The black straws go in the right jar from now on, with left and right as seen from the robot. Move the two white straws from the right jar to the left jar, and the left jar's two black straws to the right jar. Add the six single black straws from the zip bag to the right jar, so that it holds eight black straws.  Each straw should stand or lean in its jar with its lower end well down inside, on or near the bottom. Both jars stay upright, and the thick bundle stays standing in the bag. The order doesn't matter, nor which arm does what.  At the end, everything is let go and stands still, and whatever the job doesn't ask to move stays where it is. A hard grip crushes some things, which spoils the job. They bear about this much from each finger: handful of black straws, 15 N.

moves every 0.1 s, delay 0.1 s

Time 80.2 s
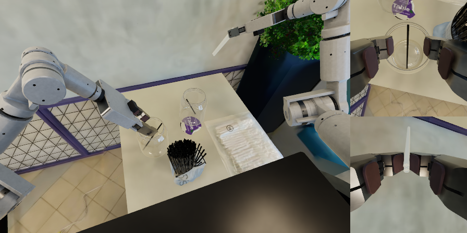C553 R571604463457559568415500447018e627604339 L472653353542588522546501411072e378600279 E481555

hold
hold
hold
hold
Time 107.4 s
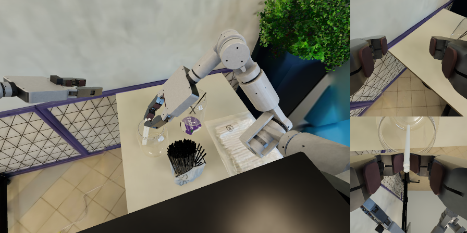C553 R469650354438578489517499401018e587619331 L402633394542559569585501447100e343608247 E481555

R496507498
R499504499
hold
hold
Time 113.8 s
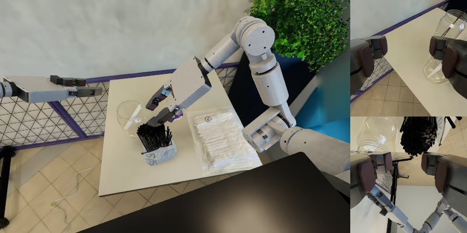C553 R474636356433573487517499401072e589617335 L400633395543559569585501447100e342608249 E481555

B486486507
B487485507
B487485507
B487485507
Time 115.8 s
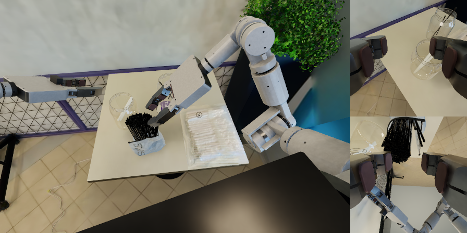C553 R479637359433573488516499401072e594618337 L407634399543559568584501446100e346609254 E481555

B493493504
B496496503
hold
hold
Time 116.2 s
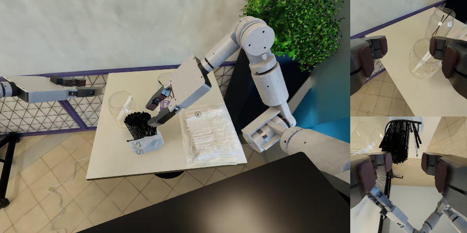C553 R475640359433573488517499401072e590621338 L402637399543559569584501446100e343612253 E481555

hold
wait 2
R501500500500503499500
R502500499499505498500
R503499497498511496500
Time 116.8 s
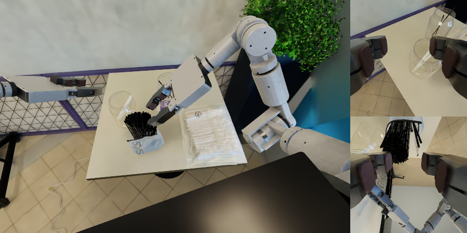C553 R475639360433573490514499401072e589621338 L402637399543559569584501446100e343612253 E481555

R505499497497516493500
R507499494496521491500
R508498494495525490500
R507497493495527489500e456487499
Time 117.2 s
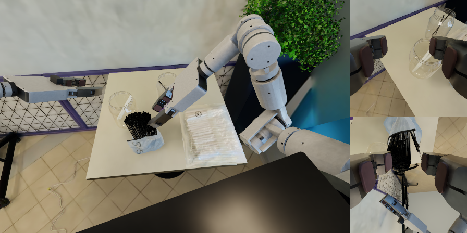C553 R479640358441581502485491402072e583619337 L402637399543559569584501446100e343612253 E481555

R508496494495528488500e449482498
R505498492495526489500
R504500494496525489500
R502508496497520491500
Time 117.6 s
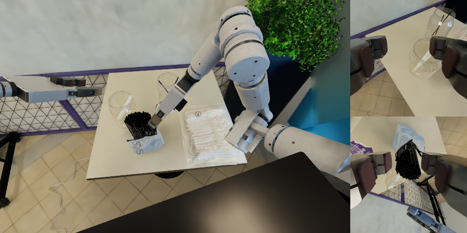C553 R483641356460590516444490418072e566613337 L402637399543559569584501446100e343612253 E481555

R498513498498515494500
R497517501498509496500
R495517502499504498500e505502501
R497513502e509502504
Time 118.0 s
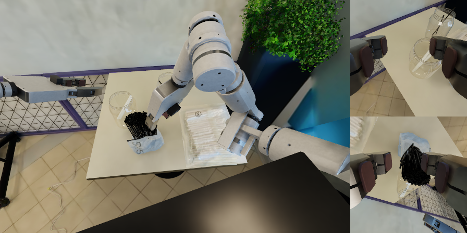C553 R482646356471594520428493430072e558610334 L402637399543559569584501446100e343612253 E481555

R499509502
R499505501
hold
hold
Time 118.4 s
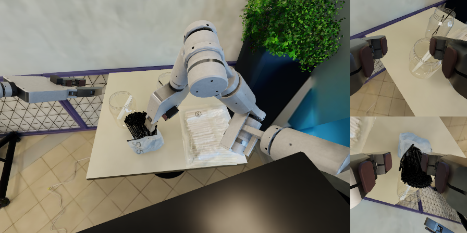C553 R481649357472594520428493431072e560611335 L402637399543559569584501446100e343612253 E481555

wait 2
R500501501
R500502501
R499505502500500500484
R498508503499501500484
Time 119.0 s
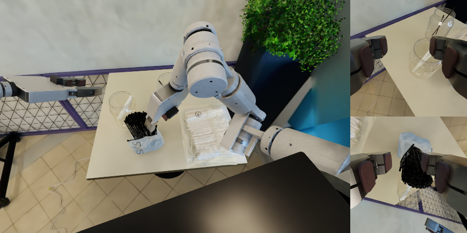C553 R481650357472594520428493431061e560612335 L402637399543559569584501446100e343612253 E481555

R498512504499501500491
R497515504500500500487
R496516504
R496517504500501500492e511504502
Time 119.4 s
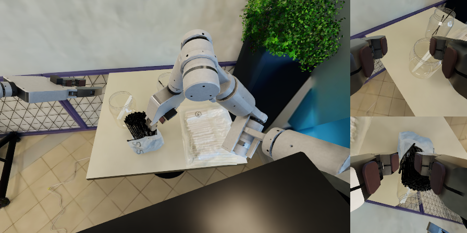C553 R480654358472594520427493432044e562614334 L402637399543559569584501446100e343612253 E481555

R497514502500501500491e509503502
R498512501
R497508498500500500495
R498505497
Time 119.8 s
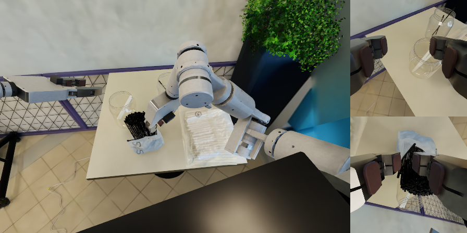C553 R478660359472594520427493432029e565615334 L402637399543559569584501446100e343612253 E481555

R499502497
R499501497499500500491
R499500498500500500486
R500499499500500500493
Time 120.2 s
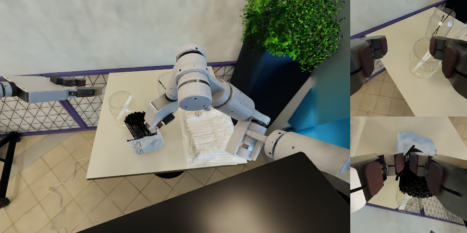C553 R478661358472594520427493432020e565616334 L402637399543559569584501446100e343612253 E481555

hold
hold
hold
Re503498503
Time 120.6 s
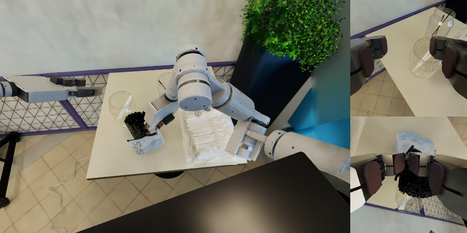C553 R478661358472594520427493432017e565616334 L402637399543559569584501446100e343612253 E481555

Re503498504
hold
hold
hold
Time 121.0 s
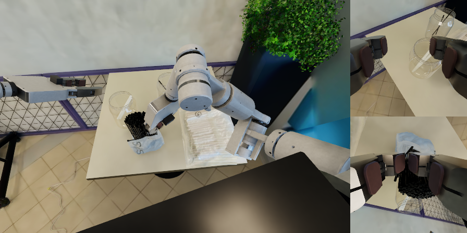C553 R478662358472594520427492432017e566616334 L402637399543559569584501446100e343612253 E481555

R500497500
R500495500
R503486500499500502500
R506479501498500503500
R510467504496500506500
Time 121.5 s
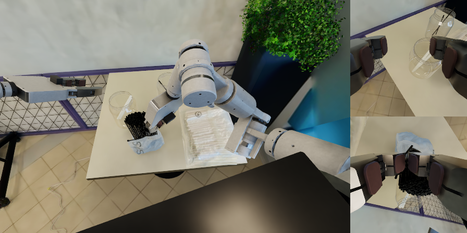C553 R479658358471594519427491432017e566615335 L402637399543559569584501446100e343612253 E481555

R514459505495500508500
R521456509493500510500
R526456512491500512500
R532460516491501514500
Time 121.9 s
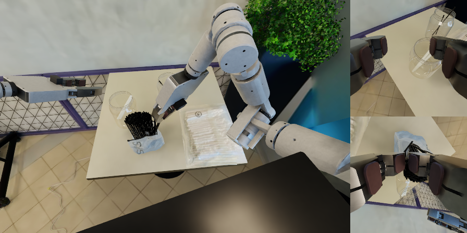C553 R486642360459591510429475434017e571612340 L402637399543559569584501446100e343612253 E481555

R536463518491501514500
R540466519496501511500
R542467520501502509500e525498508
R534472527508502505500e519495508
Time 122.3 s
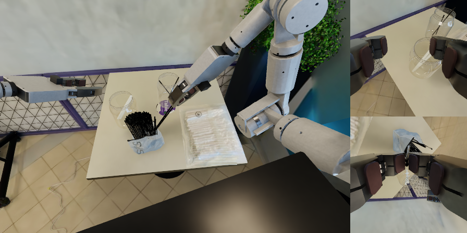C553 R499628366445584502434458437017e582612344 L402637399543559569584501446100e343612253 E481555

R525476534514502502500
R513484544516502499500
R504491552516503498500
R498497558515503497500
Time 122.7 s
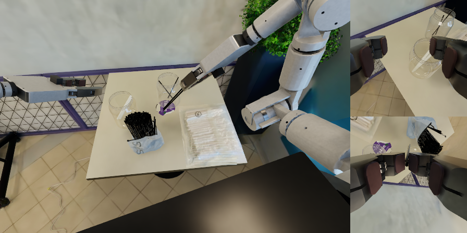C553 R510618383442579520434469431017e590609347 L402637399543559569584501446100e343612253 E481555

R496500561515502497500
R495501562515502497500
R495501562514503497500
R496501552512502498500e501506496
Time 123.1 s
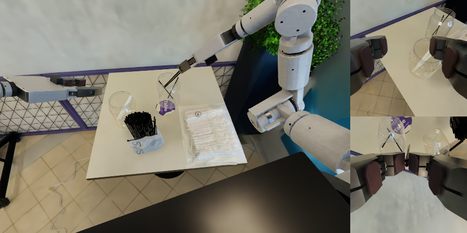C553 R508617409446574540431488429017e594609347 L402637399543559569584501446100e343612253 E481555

R496501542510501498500e498507495
R496502526506501499500
R498501515503501499500
R499501506
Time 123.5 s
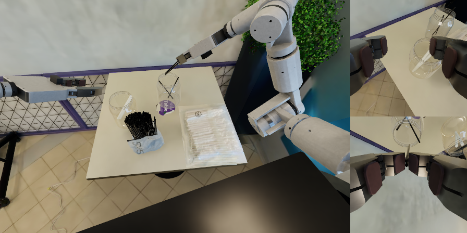C553 R507617424449570550429498429017e595611346 L402637399543559569584501446100e343612253 E481555

hold
hold
hold
R498505502
R496511504499500499500
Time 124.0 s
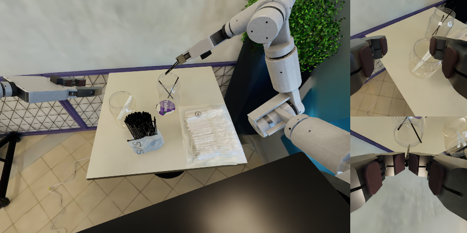C553 R506618426449570551429499430017e595611345 L402637399543559569584501446100e343612253 E481555

R492523508497500497500
R489531512496499496500
R484542516494499494500
R481550520493500493500e477494501
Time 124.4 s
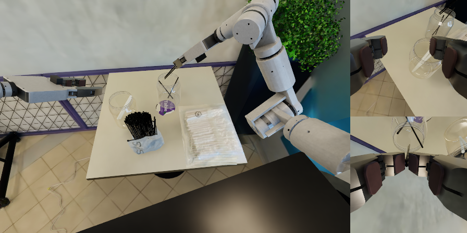C553 R503629430453575547429499429017e592611345 L402637399543559569584501446100e343612253 E481555

R480548519494500493500e474492502
R480544516494500494500
R483537515494500494500
R484533514495500495500
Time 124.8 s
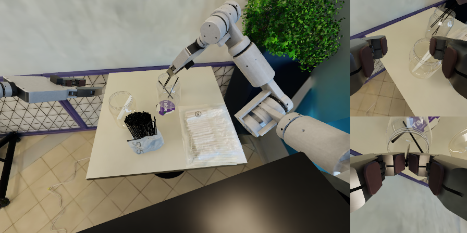C553 R495649438460583539429500429017e583608347 L402637399543559569584501446100e343612253 E481555

R486525511496500496500
R489520508496500497500
R492511506498500498500
R495507503
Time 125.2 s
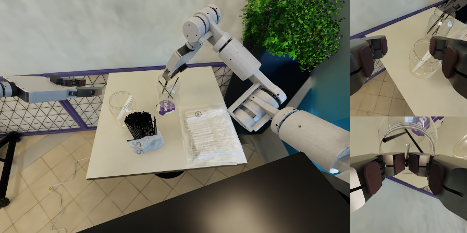C553 R490659442465587534429499429017e576602348 L402637399543559569584501446100e343612253 E481555

R497503501
Re493499499
Re494499499
hold
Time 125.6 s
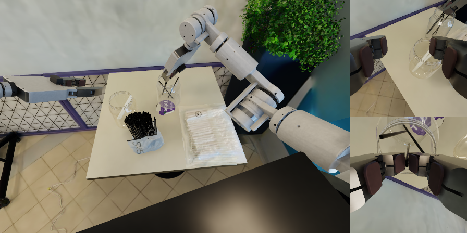C553 R489660443465587535429500429017e574601348 L402637399543559569584501446100e343612253 E481555

hold
R501498500499500499528
R501496499499499499528
R502484498501499501511
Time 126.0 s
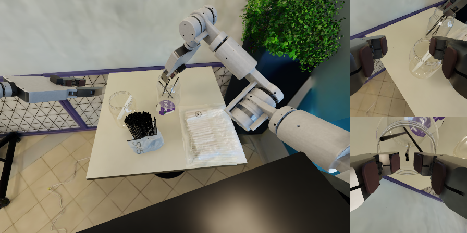C553 R489660443466588534429499429040e573600348 L402637399543559569584501446100e343612253 E481555

R504475495
R506468489502499502500
R506464482503498502500
R504469470502494502508
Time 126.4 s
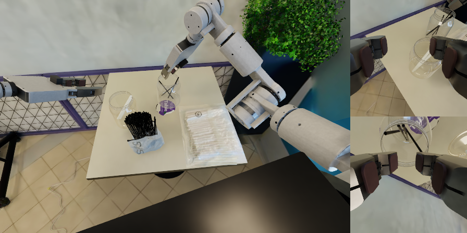C553 R491649439463586535431500428046e575600349 L402637399543559569584501446100e343612253 E481555

R502474460501491501508
R499485450500488499506e498511493
R495493443499486497500e492510492
R492497436497485496505
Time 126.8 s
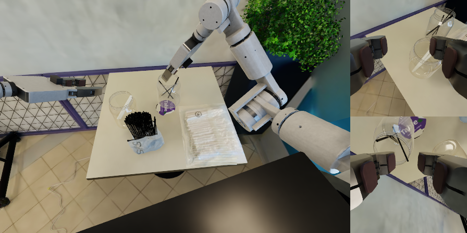C553 R492640421459586530442501419057e577603348 L402637399543559569584501446100e343612253 E481555

R492498435497484495500
R492498436498484495505
R492498437498484496500
R491501440497485496505
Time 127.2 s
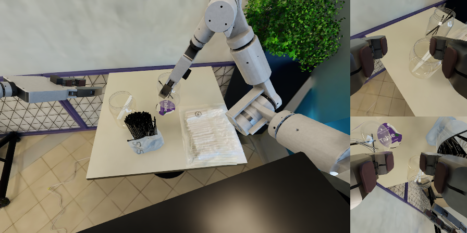C553 R488640393460590517462500407065e572605346 L402637399543559569584501446100e343612253 E481555

R491502443497486496500
R490508454498489497500
R489514465499491497500
R490518478499494498500
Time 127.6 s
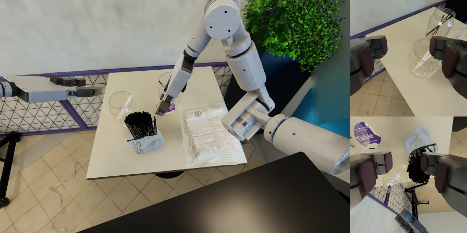C553 R485642372463593506480499402070e567606343 L402637399543559569584501446100e343612253 E481555

R491518489499497499500e504507497
R494514495e507504500
R498510500
R499504501
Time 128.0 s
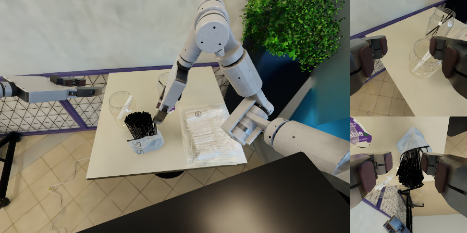C553 R481648367464593504485498401070e567609341 L402637399543559569584501446100e343612253 E481555

hold
hold
hold
R499501500
R499502500
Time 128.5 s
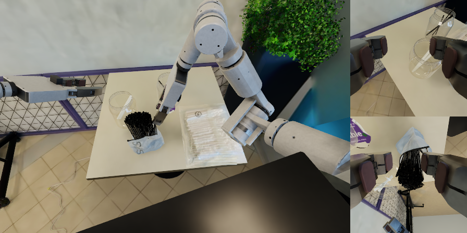C553 R481649367464593504485498401070e567609341 L402637399543559569584501446100e343612253 E481555

R497505500500500501489
R496508500500500501489
R496512500501501501490
R494514501501501501487
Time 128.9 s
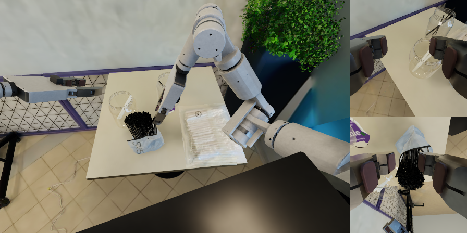C553 R480651367463593504484498401059e568611340 L402637399543559569584501446100e343612253 E481555

R494516500500500500496e507506498
R494516500500500500493e507504499
R496515500
R496513498
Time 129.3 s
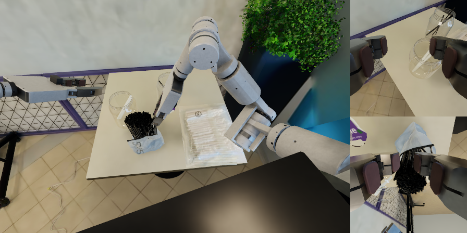C553 R477658367462592505484499401040e570614338 L402637399543559569584501446100e343612253 E481555

R497508496500500500492
R497504495500500500492
R498501496500500500496
R499500497500500500491
